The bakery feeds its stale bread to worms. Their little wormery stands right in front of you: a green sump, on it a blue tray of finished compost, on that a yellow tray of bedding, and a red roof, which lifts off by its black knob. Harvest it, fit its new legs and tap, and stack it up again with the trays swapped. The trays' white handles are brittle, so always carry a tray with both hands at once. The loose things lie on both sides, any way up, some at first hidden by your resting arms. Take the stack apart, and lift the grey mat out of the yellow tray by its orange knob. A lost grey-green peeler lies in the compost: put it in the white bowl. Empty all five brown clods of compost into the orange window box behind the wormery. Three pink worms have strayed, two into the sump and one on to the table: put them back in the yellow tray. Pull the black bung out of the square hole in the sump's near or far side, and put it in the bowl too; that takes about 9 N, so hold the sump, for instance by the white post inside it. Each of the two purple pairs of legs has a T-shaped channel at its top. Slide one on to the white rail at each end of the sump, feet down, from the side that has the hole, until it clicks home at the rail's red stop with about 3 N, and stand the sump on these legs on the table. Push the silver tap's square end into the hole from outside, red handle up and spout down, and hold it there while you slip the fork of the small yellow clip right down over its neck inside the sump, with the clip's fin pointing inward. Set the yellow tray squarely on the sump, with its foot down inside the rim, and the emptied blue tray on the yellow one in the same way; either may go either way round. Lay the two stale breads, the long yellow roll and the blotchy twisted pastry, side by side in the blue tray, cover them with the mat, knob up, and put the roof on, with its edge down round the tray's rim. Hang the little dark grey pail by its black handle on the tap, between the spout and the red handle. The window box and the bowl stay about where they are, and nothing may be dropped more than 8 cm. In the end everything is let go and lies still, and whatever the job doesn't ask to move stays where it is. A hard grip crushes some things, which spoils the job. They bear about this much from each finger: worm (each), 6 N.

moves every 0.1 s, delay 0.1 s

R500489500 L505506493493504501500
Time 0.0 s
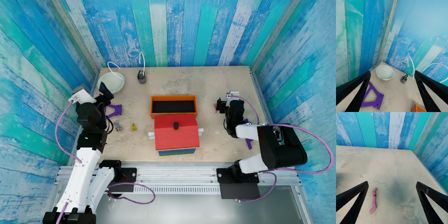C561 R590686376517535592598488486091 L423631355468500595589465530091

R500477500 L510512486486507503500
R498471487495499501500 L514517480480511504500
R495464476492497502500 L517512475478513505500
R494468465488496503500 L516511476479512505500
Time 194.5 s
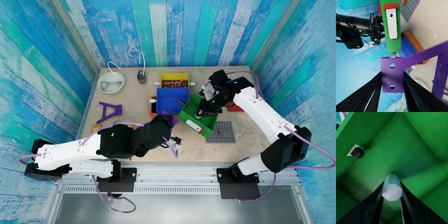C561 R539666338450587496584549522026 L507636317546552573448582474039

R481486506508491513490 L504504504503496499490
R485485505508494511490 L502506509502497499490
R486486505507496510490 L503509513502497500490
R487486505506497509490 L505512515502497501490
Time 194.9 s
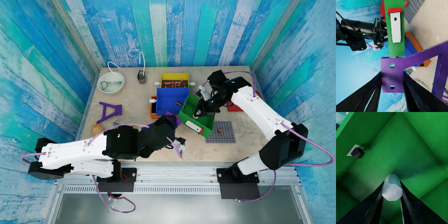C561 R538666339448585495581552527026 L509636317546550573451583475039

R487486505506497509490 L505513514502498502490
R489487504506497508490 L505512511502500503490
R491489503505498506490 L505512510501501503490
R494491501504499504490 L505511510501501503490
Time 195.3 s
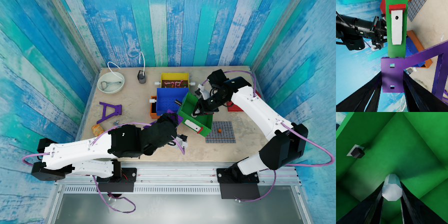C561 R535665340443582496578555530026 L510637321545549575452584474039

R497493500502499502490 L505512509501501503490
R500495499 L504512507501501503490
R501495499 L504512507501501503490
R501496499 L502510506
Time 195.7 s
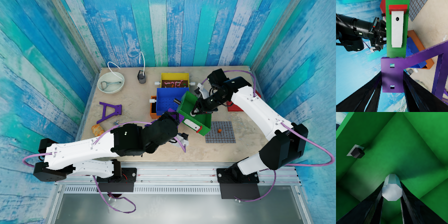C561 R535664340441581497576557531026 L511638322545548575452584475039

R501496499 L502510505500501503490
R501497499 L501510504500501503490
R501498499 L500510504500501503490
L500509503500500503490
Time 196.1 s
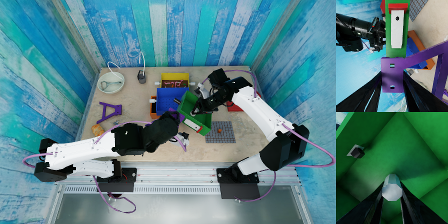C561 R535663340441581498576557532026 L512638323546548575453584475039

L500510503501500503490
L500508502501500503490
L499505502
hold
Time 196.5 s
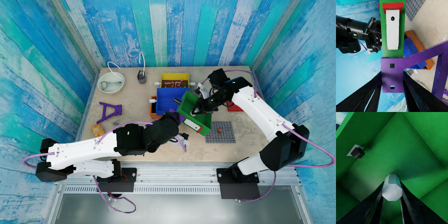C561 R535663340441581498576557532026 L512641323544549575450583475039

hold
hold
hold
hold
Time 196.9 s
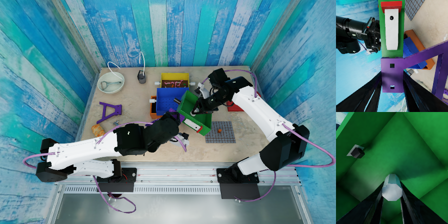C561 R535663340441581498576557531026 L512641323545549575450583475039

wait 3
L502502502
L505503503
L506504504499499500490
L508505504
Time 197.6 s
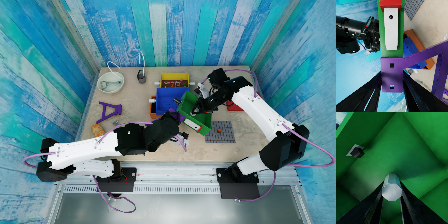C561 R535663340441581497576557531026 L512642324544549575450583475039

L508504504
L509502503500499498490
L507500503
L505499502
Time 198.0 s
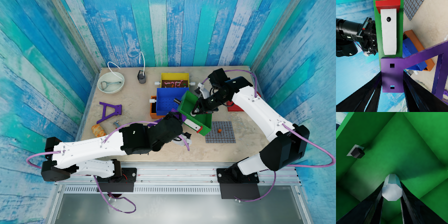C561 R535663340441581497576557531026 L514643325543550575449582475039

L503499501
hold
hold
hold
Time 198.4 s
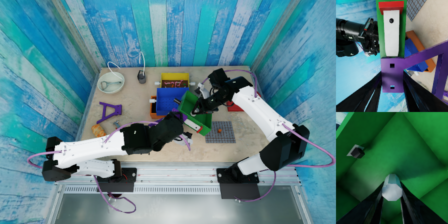C561 R535663340441581497576557531026 L515643325544549575450583475039

hold
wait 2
L500499500499500498490
L501500500498500497490
L502500500499500497490
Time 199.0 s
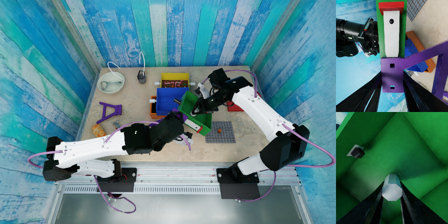C561 R535663340441581497576556531026 L515643325544549575451583474039

L503501498
L505502497
L507504496
L508505495
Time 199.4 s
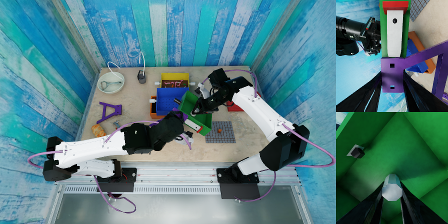C561 R535663340442581498577556531026 L516643326544548576453584473039

L509505494
R498499499 L507504495
R498499499 L507503495
R497498499 L506503495
